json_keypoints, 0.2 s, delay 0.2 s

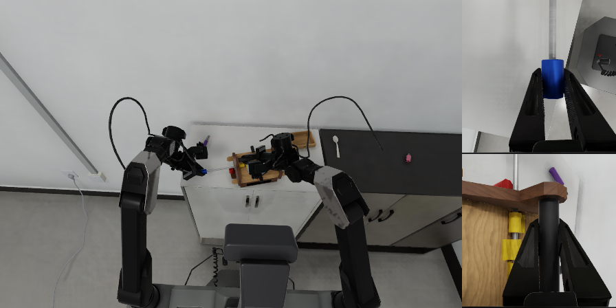R 445 14 115, 35 81 -46, 65 14 74, 17. L 409 175 73, 12 -58 -81, -97 -23 2, 18. Camera -84 50 927, 56 2 -83, 3 -100 0
{"right": {"points": [402.7, -83.6, 171.0, 432.9, 11.3, 101.6, 457.0, 16.5, 129.0]}, "left": {"points": [395.2, 244.8, 170.2, 390.9, 170.9, 73.8, 427.9, 179.5, 73.1]}}

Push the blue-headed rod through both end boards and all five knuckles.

{"right": {"points": [402.8, -81.7, 167.7, 435.5, 13.5, 101.5, 449.1, 16.7, 115.9]}, "left": {"points": [399.8, 228.1, 170.2, 396.5, 154.6, 73.8, 430.8, 162.2, 73.2]}}
